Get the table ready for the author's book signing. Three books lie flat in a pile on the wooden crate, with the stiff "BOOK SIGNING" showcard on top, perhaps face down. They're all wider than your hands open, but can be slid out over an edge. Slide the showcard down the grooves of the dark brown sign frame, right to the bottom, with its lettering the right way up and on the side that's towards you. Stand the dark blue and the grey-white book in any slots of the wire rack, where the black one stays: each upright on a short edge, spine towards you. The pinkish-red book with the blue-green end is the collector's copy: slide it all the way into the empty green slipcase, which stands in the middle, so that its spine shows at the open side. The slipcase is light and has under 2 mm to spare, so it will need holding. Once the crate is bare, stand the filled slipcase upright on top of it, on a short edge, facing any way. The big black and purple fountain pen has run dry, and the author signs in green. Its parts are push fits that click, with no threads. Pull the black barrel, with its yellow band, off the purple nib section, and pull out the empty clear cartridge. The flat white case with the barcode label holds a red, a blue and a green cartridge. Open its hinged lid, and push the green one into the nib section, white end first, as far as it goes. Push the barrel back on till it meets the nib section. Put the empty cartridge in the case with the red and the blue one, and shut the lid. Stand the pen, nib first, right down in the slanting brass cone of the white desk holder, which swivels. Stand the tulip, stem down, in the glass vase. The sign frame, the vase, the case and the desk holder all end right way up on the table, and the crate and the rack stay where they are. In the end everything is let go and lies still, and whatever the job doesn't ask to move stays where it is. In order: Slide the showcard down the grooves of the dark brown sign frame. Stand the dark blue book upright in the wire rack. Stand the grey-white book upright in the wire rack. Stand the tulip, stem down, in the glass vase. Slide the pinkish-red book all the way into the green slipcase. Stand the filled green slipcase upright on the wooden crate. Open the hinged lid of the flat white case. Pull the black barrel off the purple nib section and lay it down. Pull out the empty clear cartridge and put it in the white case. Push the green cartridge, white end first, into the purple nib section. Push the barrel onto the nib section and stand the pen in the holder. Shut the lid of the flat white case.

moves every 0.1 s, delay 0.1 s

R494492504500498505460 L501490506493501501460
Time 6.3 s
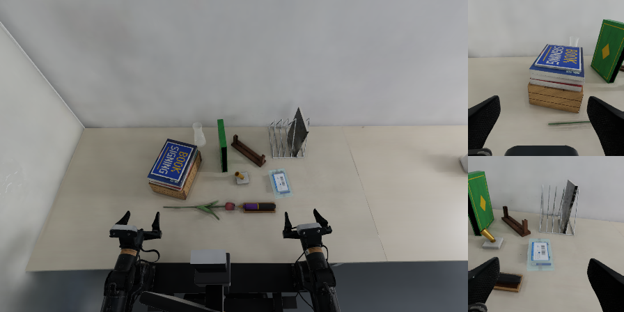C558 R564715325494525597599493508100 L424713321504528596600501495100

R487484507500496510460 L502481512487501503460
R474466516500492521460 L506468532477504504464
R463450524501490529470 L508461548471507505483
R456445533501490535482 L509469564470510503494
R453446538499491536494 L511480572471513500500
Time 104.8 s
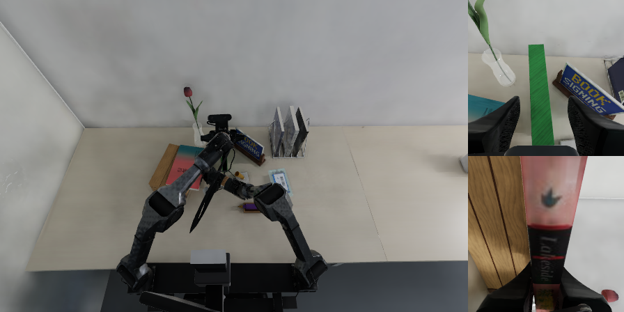C558 R460737381413504549497400502017 L494700400501573568600497502055

R498470501504499506490 L495502506
R498470502505499506490 L496502505
R498470502505499506490 L496501503
R498470501505499506490 L497499501
R498472501505499505490
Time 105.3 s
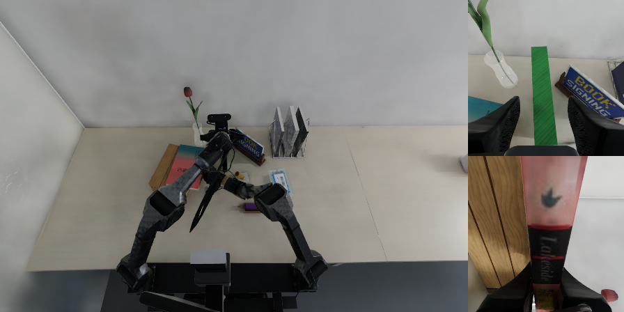C558 R459735381413503549498400502017 L493701401499573569600498503055

R498478501504499504490
R498487501503500503490
R499495501
hold
hold
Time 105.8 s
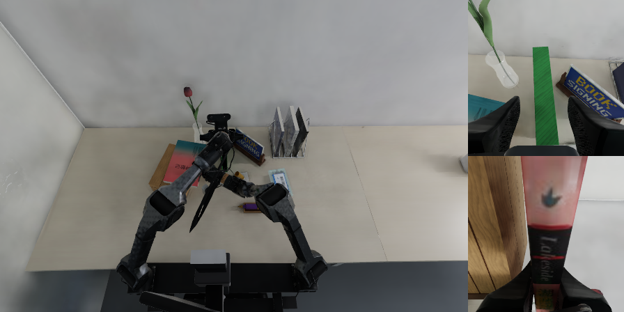C558 R459729381413498549502400498017 L493701401499573569600498503055

R501501501
hold
hold
hold
hold
hold
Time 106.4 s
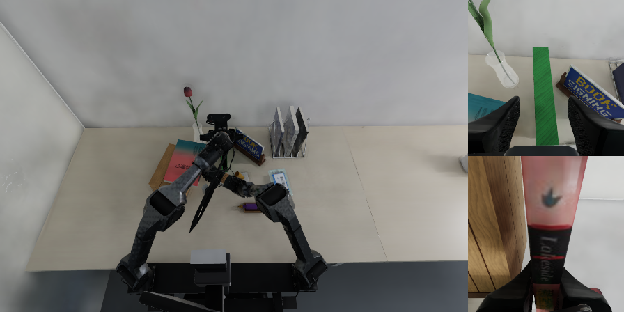C558 R459729381413497549502400498017 L493701401499573569600498503055

hold
L500502502
L499504503
L499510507
L499516510501500500500
L501522513
L502526514
L502526514501500501500
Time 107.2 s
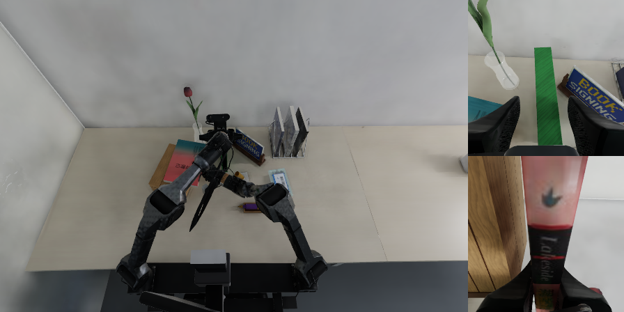C558 R459729382413497549502400498017 L492705404499572569600498504055

L501525514
L501520512
L501516509
L501511506
L502506504
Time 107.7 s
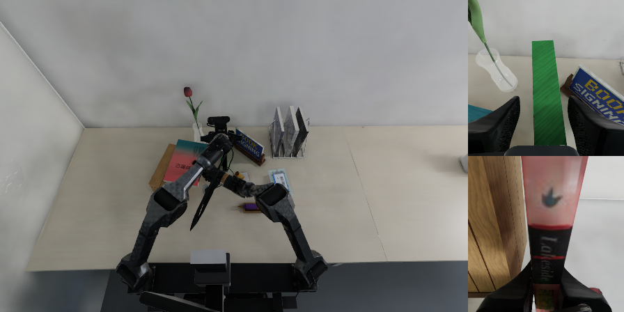C558 R459729382413497549502400498017 L492712408498572569600500504055

L502505502501500500460
L502504502501500500460
L502504502500500500460
L503505501500501500474
L502504501500501500474
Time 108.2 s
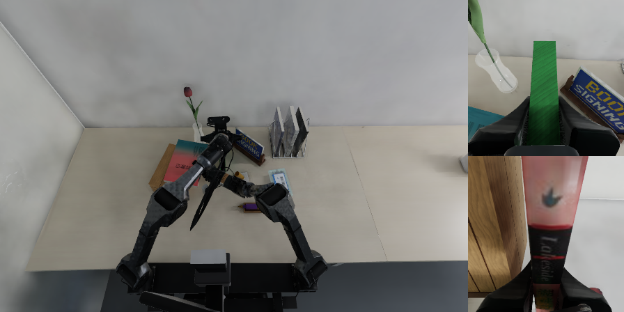C558 R459729381413498549502400498017 L492712408497572570600499505026

L502504501500501500474
L502501501
L501498500
L501491500
L500485499
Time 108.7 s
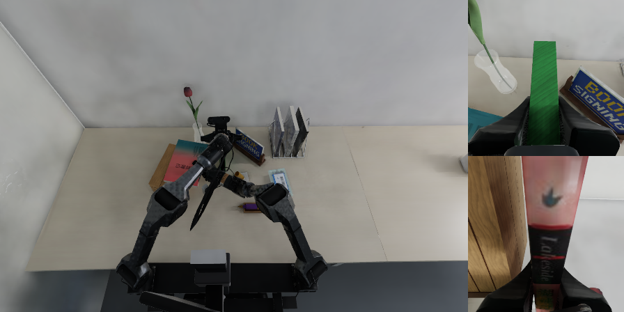C558 R459729381413498549502400498017 L492712409498571570600500504026

L499482498
L499481497
L499482498
L499485498
L499488498
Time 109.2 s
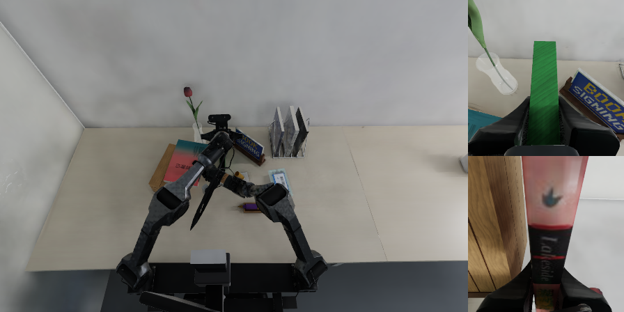C558 R459729381413498549502400498017 L492710409497572569600501504026

L499490498
L499489498
L499489498
L499490498
L499491499
L499491499
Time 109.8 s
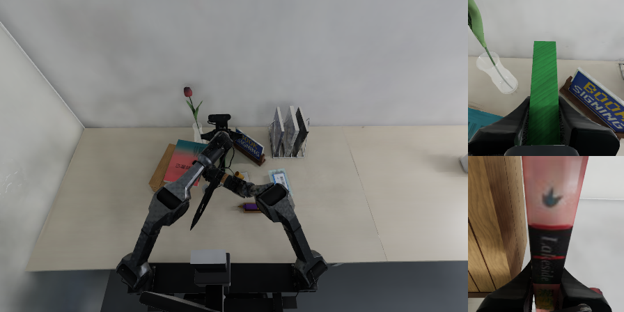C558 R459729381413498549502400498017 L492710408497573569600500504026

L499492500
L499494500
L500497500
hold
hold
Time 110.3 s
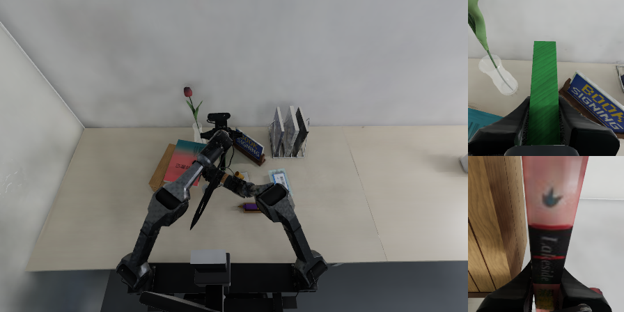C558 R459729381413498549502400498017 L492707408498572570600499504026

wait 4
R504499501497501500490 L498492499501498497490
R507497502495502501490 L496482499502497493490
R512494503491504502490 L492464496504494487490
R515490504488505502490 L489451494506491483490
R520489506486507502490 L486444492507490480490
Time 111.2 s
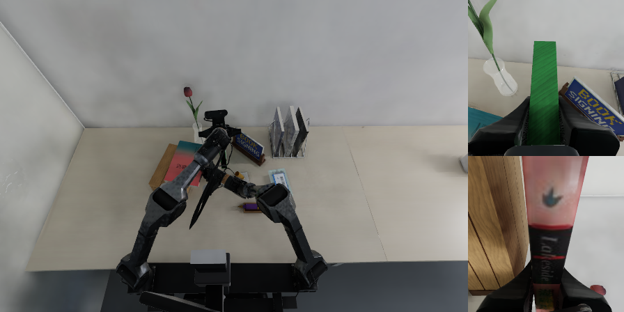C558 R461728381414500551503400505017 L490698408501569572599489509026

R523489507485508501490 L485443490507490479490
R528491508485510500490 L483446488506490478490
R531493510485511499490 L482449487506490478490
R536494511486513496490 L479451486506489478490
R540495512487514494490 L477452486506489478490
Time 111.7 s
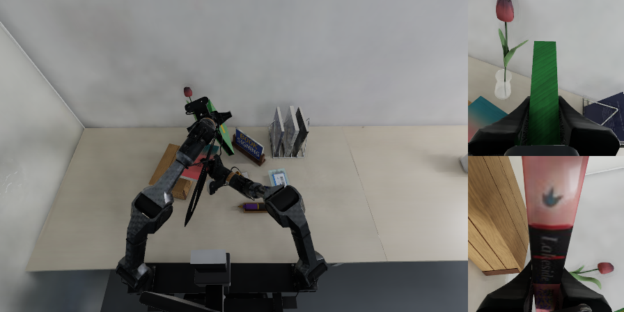C558 R469725382420510559504402522017 L483676403507562578591464520026

R545495513487516491490 L473454484506487478490
R549496514487517488490 L470456483505487477490
R550491513487517485490 L467464481503485476490
R550487510486517483490 L465472481502484476490
R542477500484515484490 L465492481497483477490
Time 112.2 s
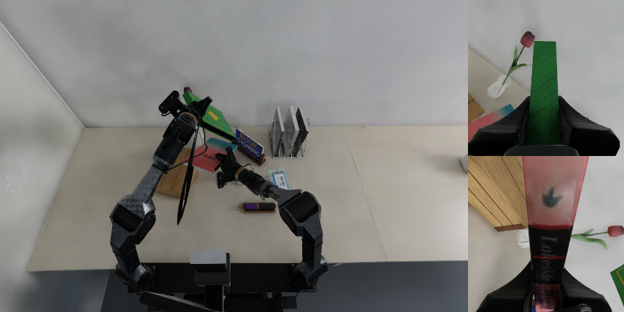C558 R488721387439535571493408539017 L468655395507553585568436534026

R535468492482514487490 L465508482493483478490
R526467489485514491490 L471526483488484481490
R513472483487507495490 L484524490491490487490
R505472472483505498490 L488530490489490489490
R498472457478502501490 L488530492491490490490
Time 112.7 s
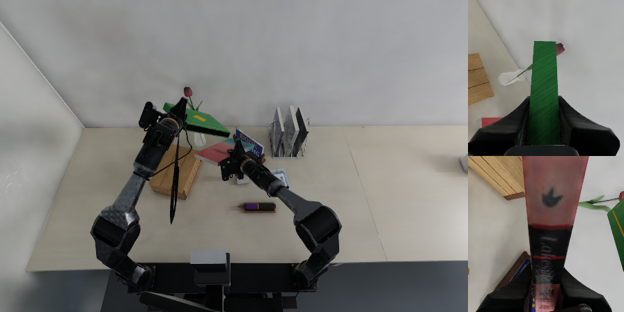C558 R498710383457555572491419557017 L457660389502560580544428553026

R493470447475501503490 L484531493491488491490
R494468446478499503490 L483528496493488493490
R496469448480499502490 L483524498495489495490
R504462458484502503490 L492520497497492497490
R510454469488504503490 L499517497498494498490
